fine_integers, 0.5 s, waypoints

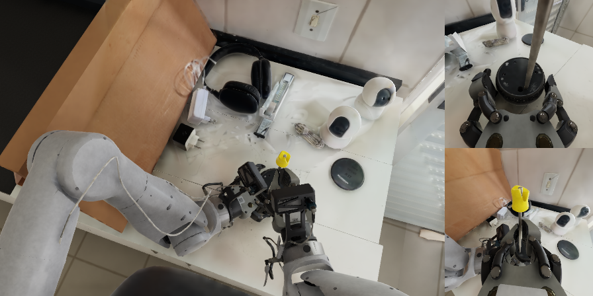R 451 -25 205, 84 54 -8, 54 -84 0, 5. L 480 -28 29, 74 -62 -25, -64 -77 0, 102. Camera 177 -13 904, 37 15 -92, 37 -93 0
45098,-2521,20466,-19843,-5860,-18292,546,47996,-2836,2897,20626,-7474,16045,10243

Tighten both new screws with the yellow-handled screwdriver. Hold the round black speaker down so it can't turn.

45019,-2328,20353,-19805,-5919,-18163,0,47984,-2916,2928,20621,-7486,16035,6140
